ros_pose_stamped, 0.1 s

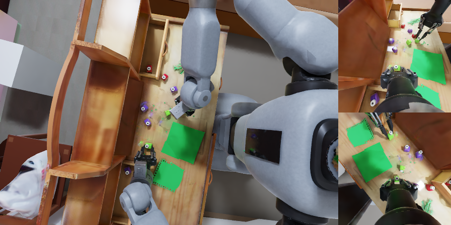R 275 -88 21, 11 12 -99, 73 -69 0, 21. L 402 90 20, 2 -49 -87, -100 -5 1, 31. Camera 321 -28 992, 0 -4 -100, -99 -11 0
right_pose: {position: {x: 0.2752, y: -0.0877, z: 0.0214}, orientation: {x: -0.916, y: -0.393, z: -0.075, w: 0.033}}
right_gripper: {position: 0.0211}
left_pose: {position: {x: 0.4019, y: 0.0899, z: 0.0201}, orientation: {x: 0.700, y: -0.667, z: 0.183, w: 0.178}}
left_gripper: {position: 0.0306}

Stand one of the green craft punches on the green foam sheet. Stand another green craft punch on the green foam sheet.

right_pose: {position: {x: 0.2772, y: -0.0696, z: 0.0595}, orientation: {x: -0.915, y: -0.394, z: -0.079, w: 0.034}}
right_gripper: {position: 0.0121}
left_pose: {position: {x: 0.3845, y: 0.0905, z: 0.0595}, orientation: {x: 0.741, y: -0.621, z: 0.195, w: 0.163}}
left_gripper: {position: 0.0186}
